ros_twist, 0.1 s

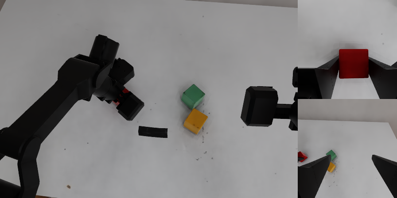R 361 -252 269, 75 -1 -66, -1 -100 0, 86. L 464 79 31, 26 -26 -93, -67 -75 2, 44. Camera 152 -9 660, 44 1 -90, 3 -100 0

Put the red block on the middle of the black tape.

right_twist: {linear: {x: 0.000, y: 0.000, z: 0.000}, angular: {x: 0.00, y: 0.00, z: 0.00}}
right_gripper: {position: 0.086}
left_twist: {linear: {x: 0.003, y: -0.002, z: 0.007}, angular: {x: -0.02, y: -0.05, z: -0.01}}
left_gripper: {position: 0.000}
